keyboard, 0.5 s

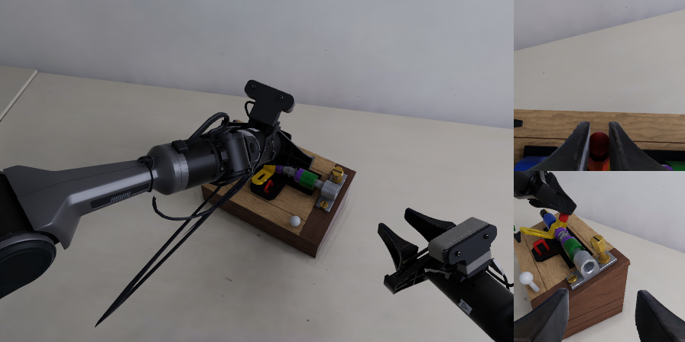R 213 522 289, -47 24 85, 88 0 48, 46. L 40 530 466, 37 64 67, 87 2 -49, 14. Camera 697, 0 80 60, 100 0 0

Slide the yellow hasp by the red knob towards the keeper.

R> x1 L> a1 e1 x5
